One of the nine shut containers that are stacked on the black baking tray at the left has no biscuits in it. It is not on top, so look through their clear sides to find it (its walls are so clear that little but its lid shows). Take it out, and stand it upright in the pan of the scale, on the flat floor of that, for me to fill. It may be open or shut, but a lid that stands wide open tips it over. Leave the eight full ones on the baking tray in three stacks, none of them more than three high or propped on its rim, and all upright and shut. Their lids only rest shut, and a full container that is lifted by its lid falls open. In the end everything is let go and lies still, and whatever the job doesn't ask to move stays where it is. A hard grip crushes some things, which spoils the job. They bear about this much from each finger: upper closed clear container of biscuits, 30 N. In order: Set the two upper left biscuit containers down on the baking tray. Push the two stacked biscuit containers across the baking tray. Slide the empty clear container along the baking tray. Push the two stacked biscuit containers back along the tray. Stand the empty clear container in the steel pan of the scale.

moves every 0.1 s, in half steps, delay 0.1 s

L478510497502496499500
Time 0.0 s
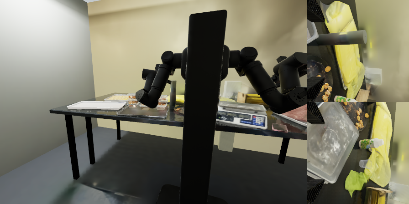C513 R705528502493557582600503507106e661538411 L533526588555526579582502443105e494546465

L455520491502490499500
L437536487499486498500
L433536488499486498500e493458425
L429538487499486498500e484450430
L428542485499486498500
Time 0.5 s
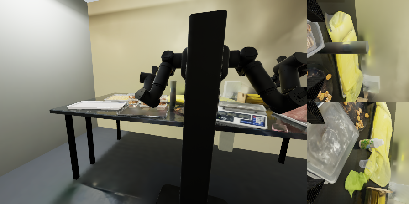C513 R705528502493557582600503507106e661538411 L521531586548523585587502450105e496541453

L430540485499486498500
L432538486499486498500e499464456
L431534486501486497500e487460460
L432540484500488500500
L434538485499486498500
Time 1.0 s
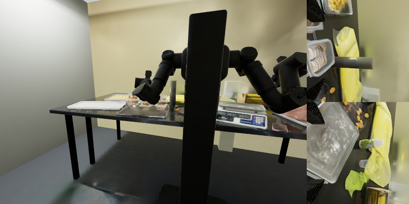C513 R705528502493557582600503507106e661538411 L504538583539520590592502460105e495533442

L434536485501486497500e497474476
L432536486502486499500e484470478
L434544485499488498500
L441548487501488497500
L444552489503488497500e492490496
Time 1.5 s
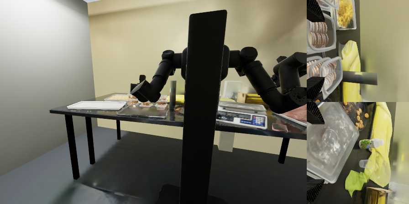C513 R705528502493557582600503507106e661538411 L488547579528518594596501471105e496530438

L455558491503490497500e482490502
L463570491502494499500
L475574495501494497500
L483572499503496497500e490514520
L494544500e472494511
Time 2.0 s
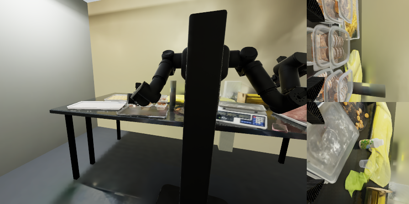C513 R705528502493557582600503507106e661538411 L478562578521513597598501478105e496531440

L498544501499500498500
L500544500502500499500
L501546502e481504519
L501530502e466490513
L504528499499500498500
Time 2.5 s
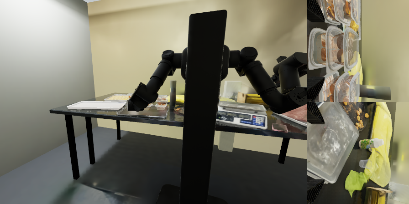C513 R705528502493557582600503507106e661538411 L477571579521511597598501479105e492532444

L503526497
L502522499e475494514
L501518502502500499500e465486515
L504520499
L501522497
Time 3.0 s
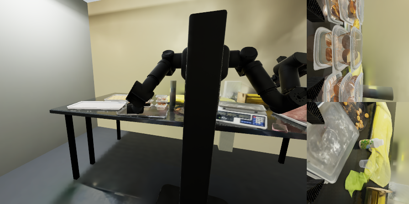C513 R705528502493557582600503507106e661538411 L477575579521509597598500479105e486531446

L500516500
L503512501e479494513
L503506501e478490511
L503506497
L499506496
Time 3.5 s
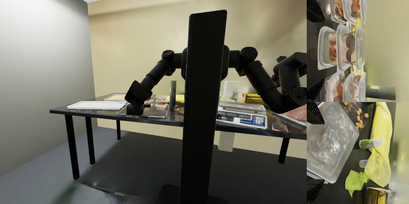C513 R705528502493557582600503507106e661538411 L478578579521510597598500479105e484530448

hold
hold
hold
hold
L503502522
L505506542502500499500
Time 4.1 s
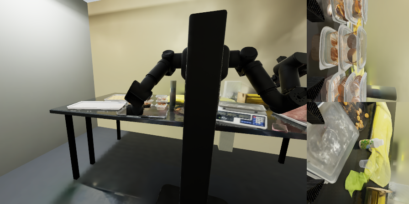C513 R705528502493557582600503507106e661538411 L477579579520510597598500479105e484531449

L508502552
L508504546
L508502537
L505502523e488504523
L504502520e487500519
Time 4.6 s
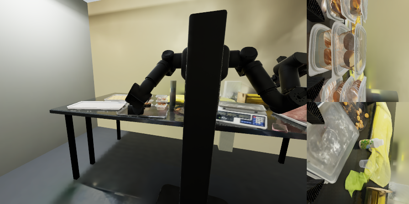C513 R705528502493557582600503507106e661538411 L478580589520509597598500480105e483534456

L505502517
L505500517
L505500515
L505500515
L505500515
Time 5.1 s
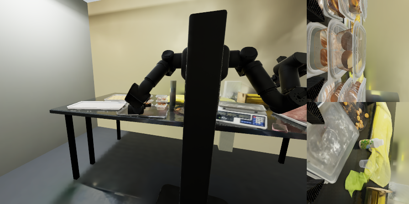C513 R705528502493557582600503507106e661538411 L479580593521509597598500479105e481535459

L505500515
L503500510
L501502504
hold
hold
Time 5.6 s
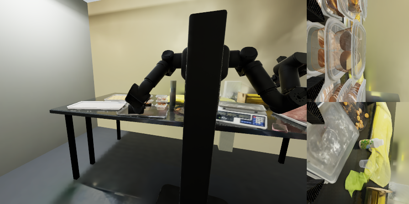C513 R705528502493557582600503507106e661538411 L479580595520509597598500480105e481536460

L503500501
L503500501
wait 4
L504500513
L507500527
L508498533
L507500527
L505500522
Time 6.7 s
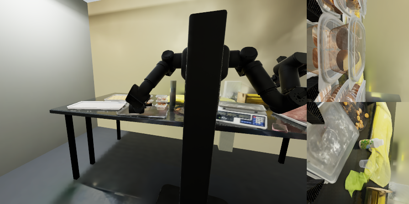C513 R705528502493557582600503507106e661538411 L481580600521509597598500479105e481537464

L500500513
L501500510
L501502510
L502500514
L500500515
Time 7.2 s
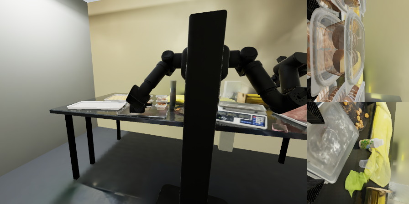C513 R705528502493557582600503507106e661538411 L482580603521509597598500479105e481538466

L502500514
L501502508
hold
hold
hold
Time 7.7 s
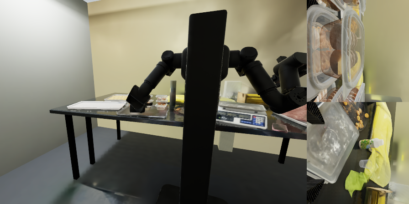C513 R705528502493557582600503507106e661538411 L482581605521509597598500479105e481539468

hold
L500500500500500500493
L500500500500500500493
L500500500500500500486
L500500500500500500486
L500500500500500500486
L500500500500500500486
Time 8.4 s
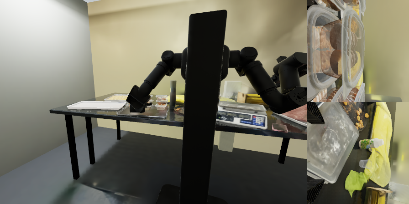C513 R705528502493557582600503507106e661538411 L482581605521509597598500479095e480539468

L500500500500500500493
L500500500500500500493
L500480500500500500493
L500460500
L498464501
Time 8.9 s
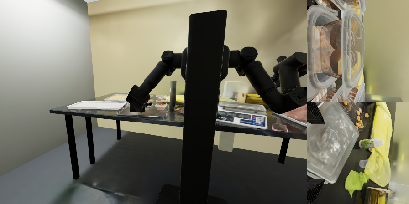C513 R705528502493557582600503507106e661538411 L482580605521510597598499479095e480538468

L497476503
L498490501
L498490501
L499488503
L499490503
L498494501
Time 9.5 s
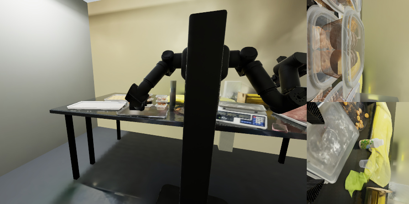C513 R705528502493557582600503507106e661538411 L482576605521510597598500479095e479537466

hold
hold
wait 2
L495500478
L492500454
L486504437
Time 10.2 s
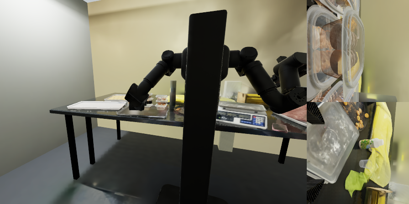C513 R705528502493557582600503507106e661538411 L481575603521509597598500479095e479536464

L486504431
L484502430
L486502429
L484502430
L484504430
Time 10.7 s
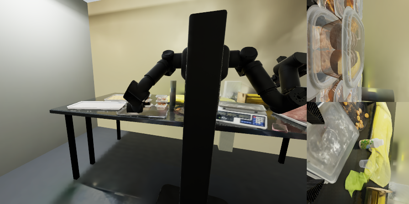C513 R705528502493557582600503507106e661538411 L478575586521509597598500479095e480530452

L492506429
L500508429
L525514441498504501490
L546520454496506501490e495474478
L564522471494508500490e488478489
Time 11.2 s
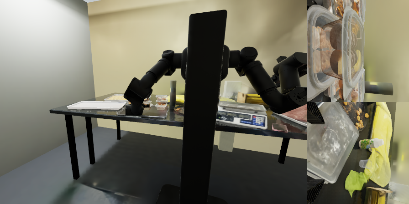C513 R705528502493557582600503507106e661538411 L479577570522509597598501478095e484525443

L572524483494510500490
L575522491496508499490
L571522492496506499490
L572522494496506499490e491496505
L572522496496506499490e484496509
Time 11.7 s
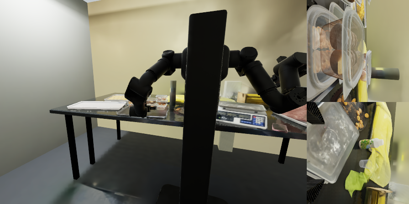C513 R705528502493557582600503507106e661538411 L495582567528514595596501472095e484524441

L575522493494510500490
L563522494494508500490
L543514497
L530518503496502501490
L523524505e488506516
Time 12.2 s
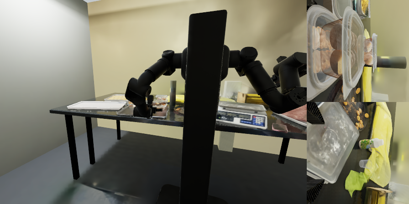C513 R705528502493557582600503507106e661538411 L508586566532517593594501467095e482524443

L521522506496502499490e485506519
L518518503
L511516503
L508516504496500501490
L508516504
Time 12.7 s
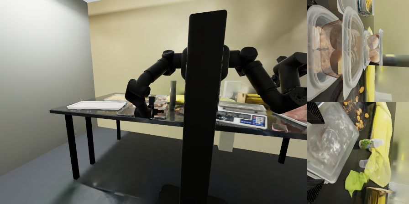C513 R705528502493557582600503507106e661538411 L511591567533520592594500467095e481525446

L508514504
L506516504496502501490
L504518501e491500511
L504516499496500501514
L503516495496500499511
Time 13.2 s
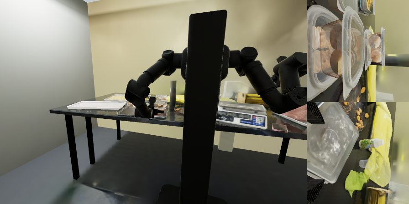C513 R705528502493557582600503507106e661538411 L512592569533521592594501466095e480526448

L504512494496500499509
L505508496498500501505
L504508494
L501506496
L499504498
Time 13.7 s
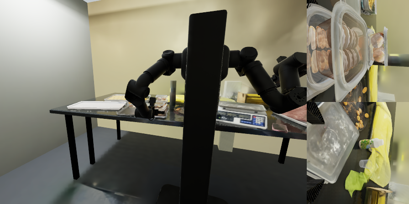C513 R705528502493557582600503507106e661538411 L513594568533522592594500466105e480526448

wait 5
L493496479
L487492458
L479488442
L476486438
L472486438
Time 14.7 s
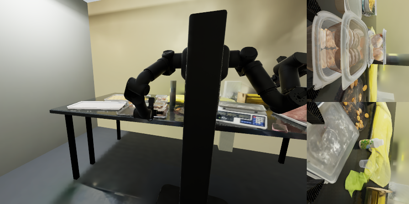C513 R705528502493557582600503507106e661538411 L510592560533522592594500466105e480522443

L468486439
L450490461
L437492480
L432492505e470484518
L435496519e470492524
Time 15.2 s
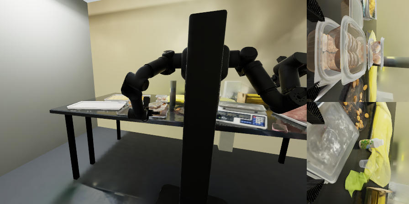C513 R705528502493557582600503507106e661538411 L499590550533522592594499467105e479515440

L435496525
L435494527
L436492529
L436492529
L438494535
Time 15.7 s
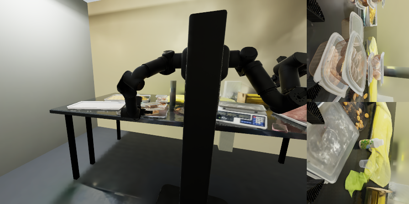C513 R705528502493557582600503507106e661538411 L483589555533523592594499466105e473515446

L442496542
L456498554
L467498561e494524533
L484496541e500518519
L493494538
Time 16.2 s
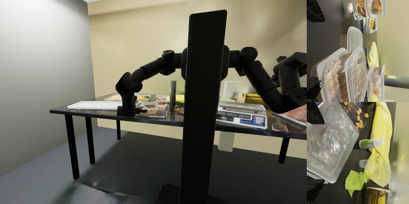C513 R705528502493557582600503507106e661538411 L472590566533523592594500466105e469518453

L500500540
L503498543
L503500530
L505500523
L507498521
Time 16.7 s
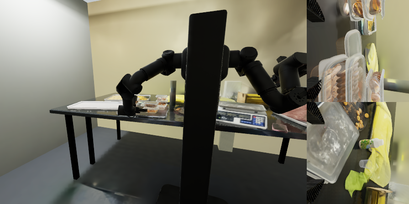C513 R705528502493557582600503507106e661538411 L472590574533523592594500467105e469521458

L508498518
L508498518
L507498517
L507498517
L507500515
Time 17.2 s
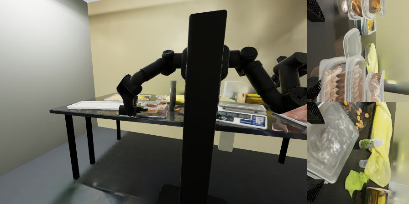C513 R705528502493557582600503507106e661538411 L473591577532523592594500467105e469522460

L504498513
L502498508
L501498504
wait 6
L496504487
L490508474
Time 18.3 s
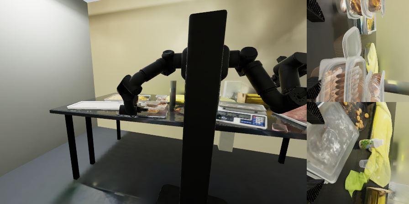C513 R705528502493557582600503507106e661538411 L474591579533522592594500466105e468522461

L484508457
L479506448
L472490459494498489500
L468474472493500479500
L470464486491502473493
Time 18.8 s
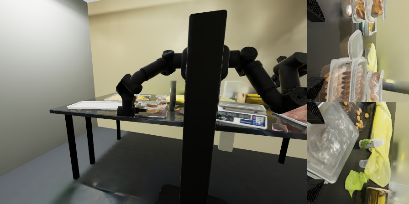C513 R705528502493557582600503507106e661538411 L470590570534521591594494466105e469520457

L470462493488500470493
L481472500488500470486
L489486504488498468486e494486500
L492492507487498466486e494494502
L492490507489498466486
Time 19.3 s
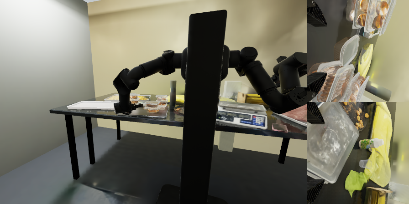C513 R705528502493557582600503507106e661538411 L465583570540520590588464469090e465513457

L492492509488498468486
L492494509486498469486
L494494506485498467486
L494494506485498467486
L492494507485498467486
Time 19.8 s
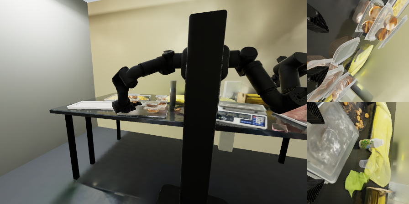C513 R705528502493557582600503507106e661538411 L464581572544517588573436477068e462511460

L492494507486498469486
L492496509486498469486
L495496510485498467486
L500500515485498467486
L505504522485498467486
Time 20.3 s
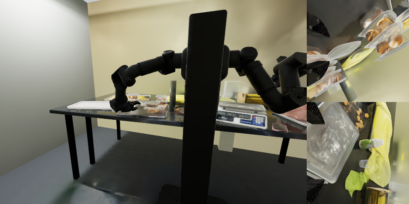C513 R705528502493557582600503507106e661538411 L463580575547515587550414488046e459509466

L510508524483498468486
L512510525483498468488e500520532
L509508514492498482493e503518516
L505504515495498483500
L509506514489498480500
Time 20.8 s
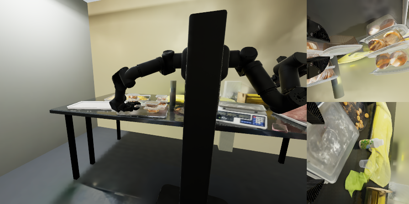C513 R705528502493557582600503507106e661538411 L465582580549514586527404500029e458512473

L509506516490498482500
L505506509494498487500
L504506507494500489500
L505504509494500487500
L506504511493498485500
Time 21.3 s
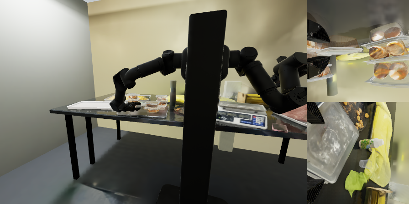C513 R705528502493557582600503507106e661538411 L467583584550513586514401506029e458513478

L506506511493498485500
L504504507495500491500
hold
hold
hold
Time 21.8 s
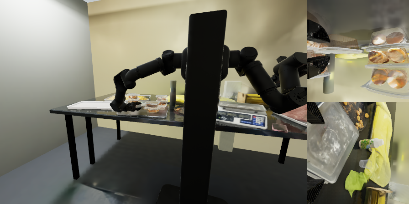C513 R705528502493557582600503507106e661538411 L468584586550512586507401510029e458515482

hold
L508504512
L517506526
L522504537
L521504539
L520504538
L520504538
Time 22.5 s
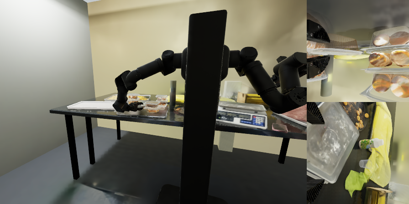C513 R705528502493557582600503507106e661538411 L472585592550512586506401511029e459517485

L514502523500500500495
L505498509502500499495
L500500500500500500490
L500500500500500500490
L500500500500500500490
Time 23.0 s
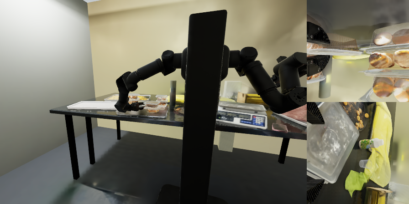C513 R705528502493557582600503507106e661538411 L474586596550512586506401510021e460519488

L500498500500500500491
L500498500500500500492
L500498500500500500494
L498500501500500500495
L498500501500500500495
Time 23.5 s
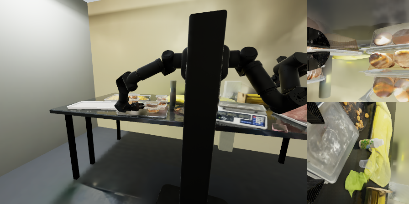C513 R705528502493557582600503507106e661538411 L474586596550512586506401511006e460519487

L500500500500500500495
hold
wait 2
L500500500500500500505
L497500518500504500500
L495500537502508499500
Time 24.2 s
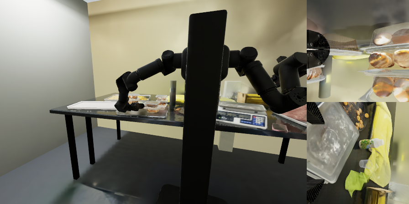C513 R705528502493557582600503507106e661538411 L474586596550512586506401511000e460519488

L493496551502510499500
L493498551502508499500
L494496533
L497482524502502499500
L497472518502504499500
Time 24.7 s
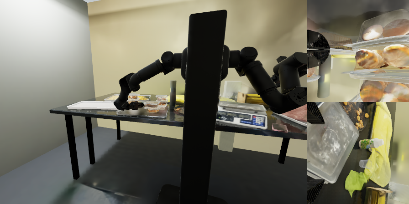C513 R705528502493557582600503507106e661538411 L473585606556511582506401509000e463521503

L497456516506504498500
L498450507507502496500
L500468500
L501492497
hold
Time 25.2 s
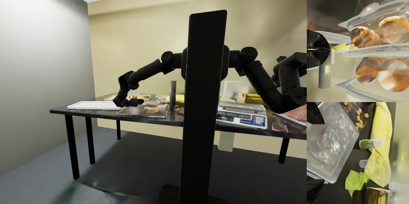C513 R705528502493557582600503507106e661538411 L473576608558506581504400505000e461518504

hold
hold
L486502483498500501500
L474504466497502503500
L483512461497504503528
L499520463497504503528
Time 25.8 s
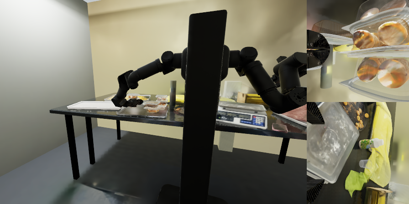C513 R705528502493557582600503507106e661538411 L471577605558507581504400506000e460517502

L522528472495504504522
L538532480494504502508
L543526490
L541522497498502501500
L537514511
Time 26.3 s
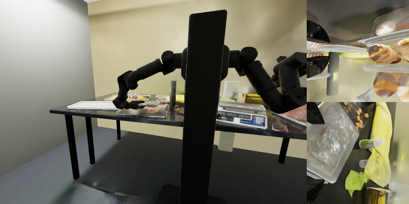C513 R705528502493557582600503507106e661538411 L477583599561512578507401509027e460518498

L532506521
L530504528
L529504531
L517502520500500500495
L506500506500500500495
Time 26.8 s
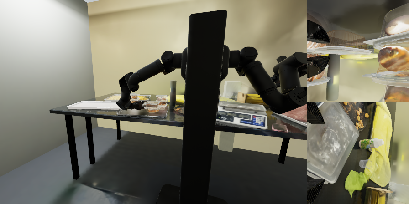C513 R705528502493557582600503507106e661538411 L484585604561512578508401510027e462521499

L502502499500500500490
L500502500500500500490
L499502498500500500490
L501502497500500500491
L501502497500500500493
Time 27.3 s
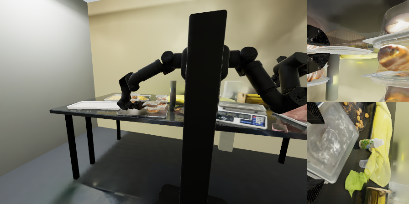C513 R705528502493557582600503507106e661538411 L485585605561512578508401510013e462521500

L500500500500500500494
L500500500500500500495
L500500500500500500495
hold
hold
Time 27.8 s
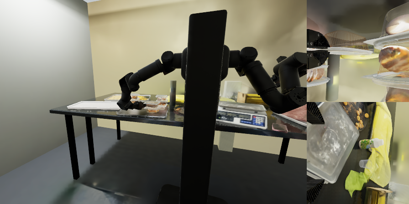C513 R705528502493557582600503507106e661538411 L485585605561512578508401510002e462521499

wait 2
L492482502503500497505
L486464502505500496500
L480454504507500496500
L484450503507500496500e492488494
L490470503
